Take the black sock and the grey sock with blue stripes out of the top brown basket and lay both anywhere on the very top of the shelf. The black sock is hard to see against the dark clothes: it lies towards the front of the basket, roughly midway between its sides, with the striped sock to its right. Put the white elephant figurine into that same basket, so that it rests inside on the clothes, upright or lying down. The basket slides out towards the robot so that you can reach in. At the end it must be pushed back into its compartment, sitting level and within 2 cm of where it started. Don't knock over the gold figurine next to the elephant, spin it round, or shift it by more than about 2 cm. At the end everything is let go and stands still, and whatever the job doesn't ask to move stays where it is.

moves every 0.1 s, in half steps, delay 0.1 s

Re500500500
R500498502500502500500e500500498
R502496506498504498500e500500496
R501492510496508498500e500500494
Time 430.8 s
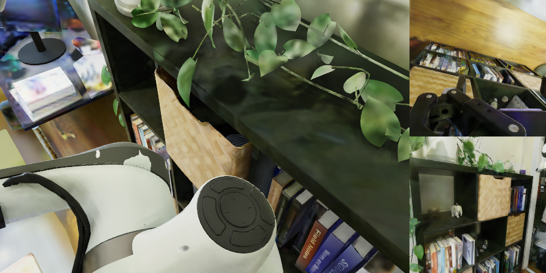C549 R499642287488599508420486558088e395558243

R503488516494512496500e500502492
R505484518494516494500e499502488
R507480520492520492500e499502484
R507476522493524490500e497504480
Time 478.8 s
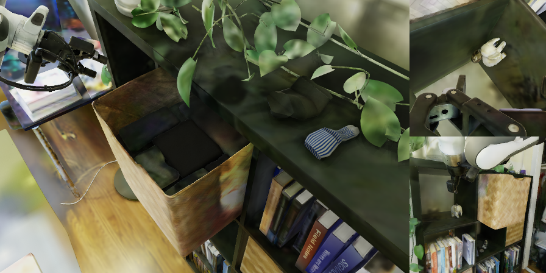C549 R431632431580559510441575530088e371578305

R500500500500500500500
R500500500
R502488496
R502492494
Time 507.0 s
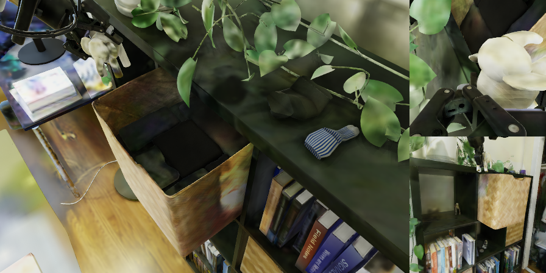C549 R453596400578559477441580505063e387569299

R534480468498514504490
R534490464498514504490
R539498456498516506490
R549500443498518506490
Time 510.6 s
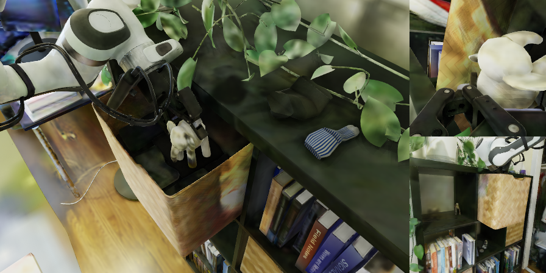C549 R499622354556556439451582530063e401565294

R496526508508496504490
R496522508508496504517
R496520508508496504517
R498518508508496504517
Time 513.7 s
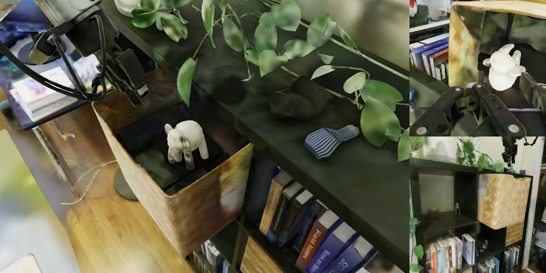C549 R473595354549583474443554563042e413558259

R423548441554492509484
R433564452554492509476
R438576456554494509483
R452588465554494507483
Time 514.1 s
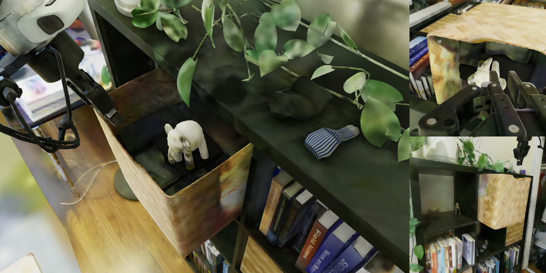C549 R462598346544590498440531574014e424565233

R460598472554494507490
R473610480548494507492
R481616487540494506500
R488592493528494504500
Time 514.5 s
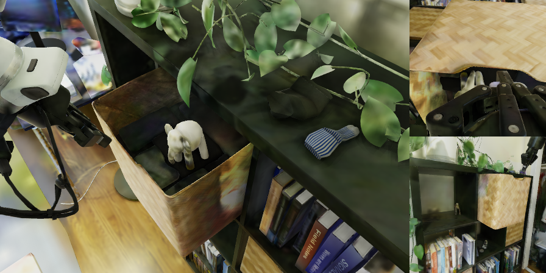C549 R456609342540589522439508579001e431578212

R500584502516494503500
R510574509506496502500
R517570515
R521564515
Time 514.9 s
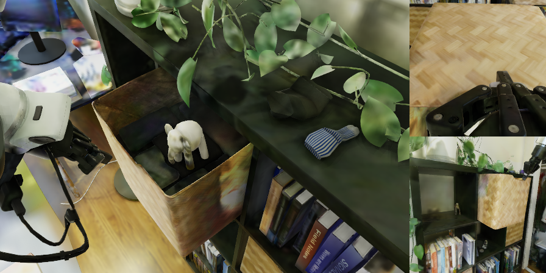C549 R454619342538587532437499578001e433587203

R521556513
R519544511
R519538509
R519534509
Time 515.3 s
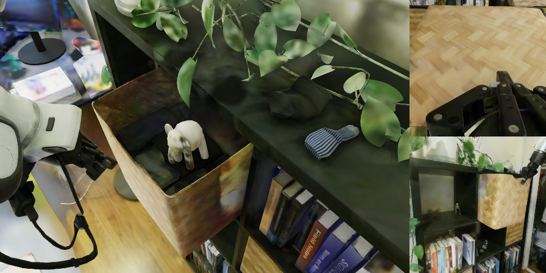C549 R455625343538587533437498578001e434588203

R521536509
R522538507
R522538507
R520534507
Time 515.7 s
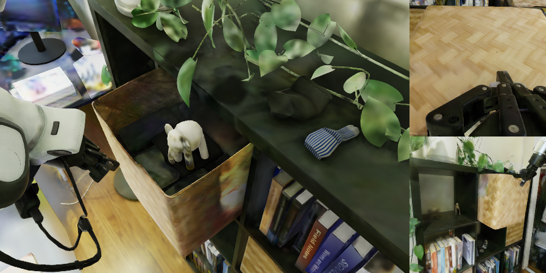C549 R456628344538587533437498578001e435588203

R520528507
R520524505
R520520505
R518520505
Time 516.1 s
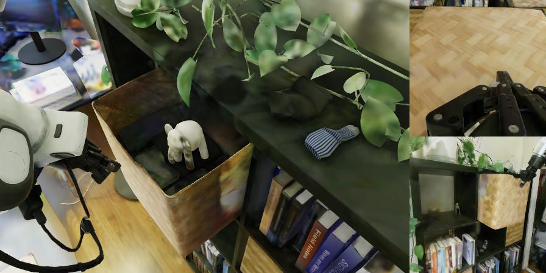C549 R456629344537587533437498578001e435589203

R518520505
R516518505
R510512505
R504504504
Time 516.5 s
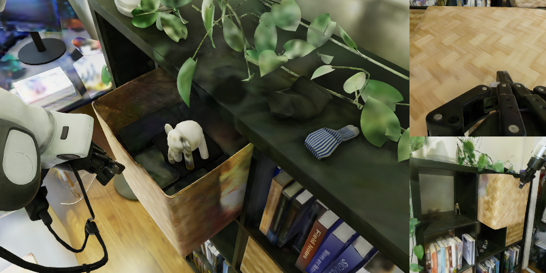C549 R458631344538587532438499578001e435588204

hold
R500496502
R500494502
R500494500
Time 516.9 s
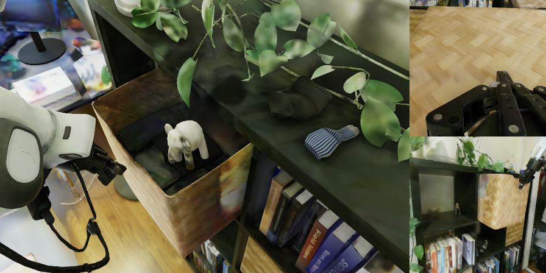C549 R458632344538587531437500578001e435587205

R500494500
R500494500
R500496500
hold
hold
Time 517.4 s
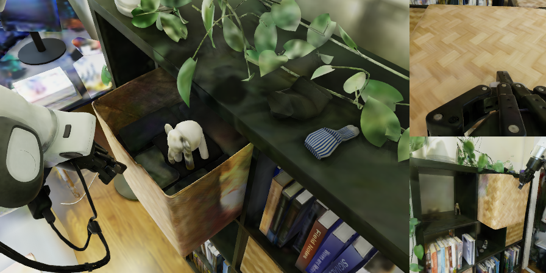C549 R458631345538587531437500578001e435587205

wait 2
R502500500
R508504504
R515506511
R525510519
R533512526
R534510532
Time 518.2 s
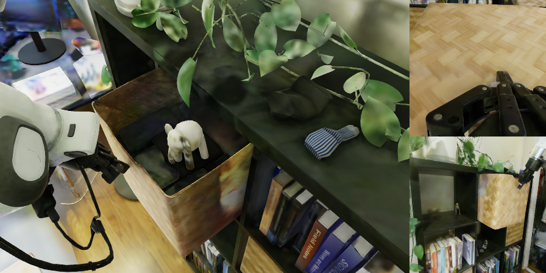C549 R460632345538587531437500578001e436587205

R538506536
R544502539
R552498543
R563496550
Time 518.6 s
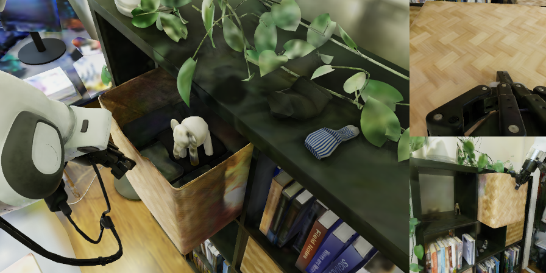C549 R463633349537588531436499577001e438586209

R571496554
R577496557502500494500
R581500559500502494500
R581498557500502494500
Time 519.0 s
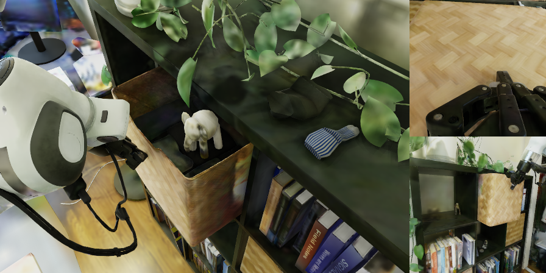C549 R469633355536588532436498577001e440583214

R581496557500502494500
R581494557500502492500
R579490557500502492500
R577486555500502492500
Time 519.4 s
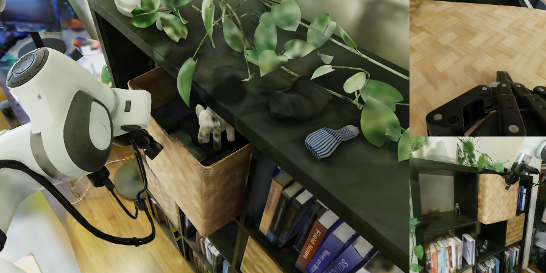C549 R477634361535588531436498577001e442580221

R577486555500502494500
R575490552502502494500
R565490546502502494500
R560490540502502494500
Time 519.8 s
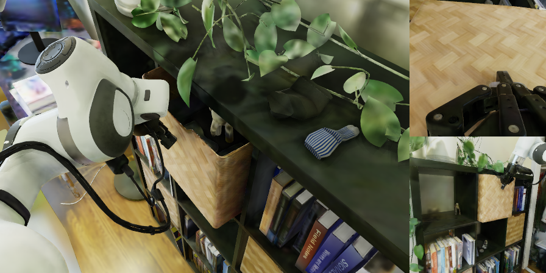C549 R484634367536588531436499577001e444577228

R552490533502502494500
R548490531502502494500
R543488527
R541486524
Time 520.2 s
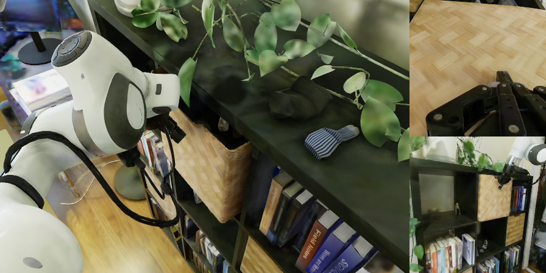C549 R489634371536588531436500577001e445576232

R535484520
R535484520
R535484520
R533484520
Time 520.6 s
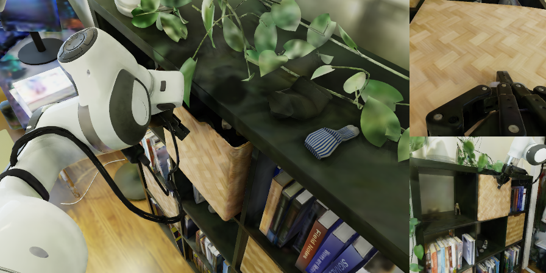C549 R491633372537588530436500577001e445576234

R531486518
R527484514
R523484511
R521484511
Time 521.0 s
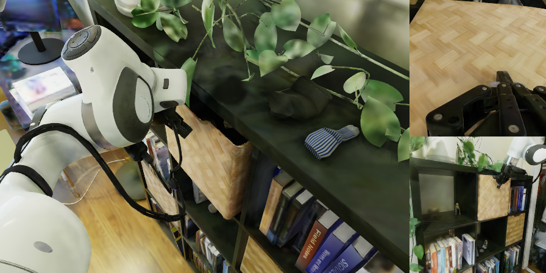C549 R492633373537588530436501577001e446576235

R500500500500500500500
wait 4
Re500500500
Re500502498
hold
hold
R492496494
R485492487
R468476470502500500531
R449464453500500500531
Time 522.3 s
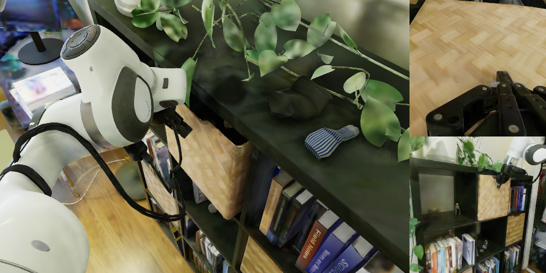C549 R492632373538588530436501577002e445575234

R433436440500500502540
R426416432500500502540
R428398432500500504540
R432392432500500504540
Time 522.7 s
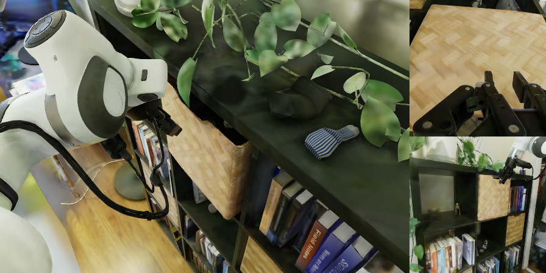C549 R484622367538587531436501577034e441575229

R447412441498500502540
R463432450498500502540
R480462465498500502532
R490484473496500502524
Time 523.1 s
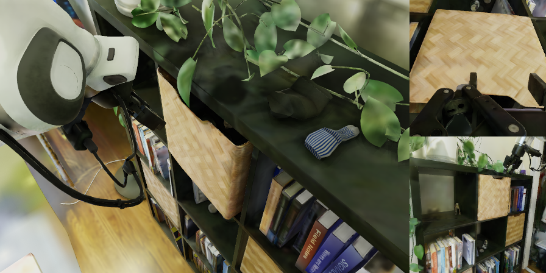C549 R476609361538587532436499577069e439576223

R495494478496500502515
R497498480496502502506
R497498482
R497496482
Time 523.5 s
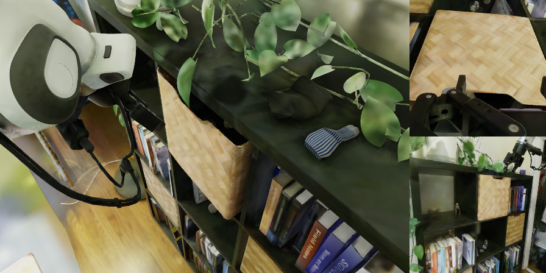C549 R475608360537587532436499577088e439576222

R495496484
R497496490
R496498496
hold
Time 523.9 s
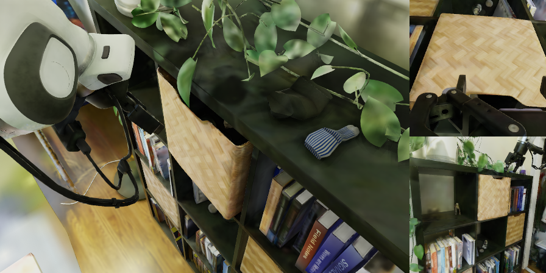C549 R475607358537588530436500577088e439577222

hold
hold
R498502502
hold
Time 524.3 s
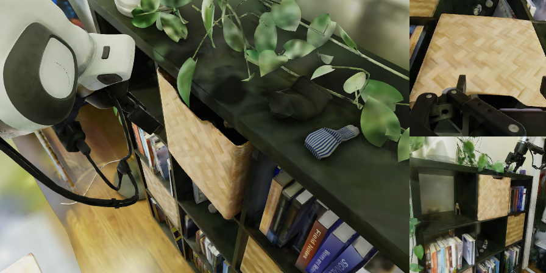C549 R475607358537588530436500577088e439577221

hold
hold
hold
hold
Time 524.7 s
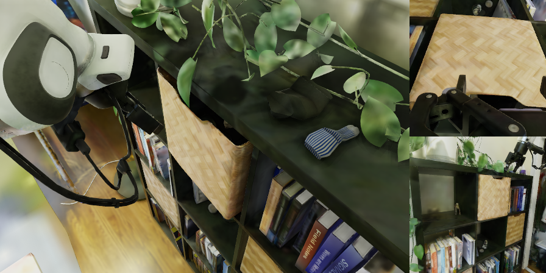C549 R475607358537588530436500577088e439577222

hold
hold
hold
hold
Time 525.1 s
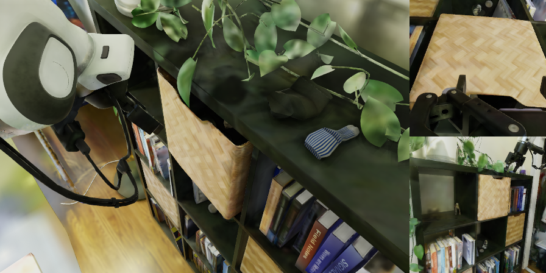C549 R475607358537588530436500577088e439577222

done
